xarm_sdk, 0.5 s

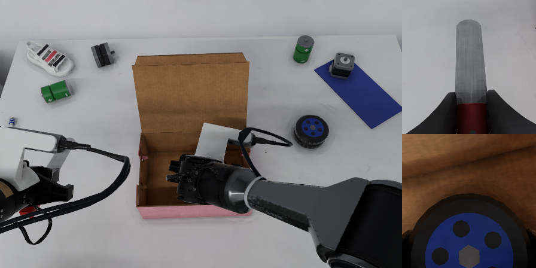R 299 -2 26, 43 -8 -90, -23 -97 -2, 70. L 233 268 167, 60 -5 -80, -14 -99 -4, 20. Camera 5 1 706, 49 2 -87, 1 -100 -2
right.set_servo_cartesian([298.5, -2.1, 26.5, -178.6, -26.2, -14.1])
right.set_gripper_position(673)
left.set_servo_cartesian([232.9, 267.7, 167.0, -177.1, -37.2, -9.6])
left.set_gripper_position(189)

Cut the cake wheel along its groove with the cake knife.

right.set_servo_cartesian([311.9, -4.4, 27.2, -179.9, -29.8, -9.4])
right.set_gripper_position(276)
left.set_servo_cartesian([232.9, 267.7, 167.0, -177.3, -37.2, -9.5])
left.set_gripper_position(0)
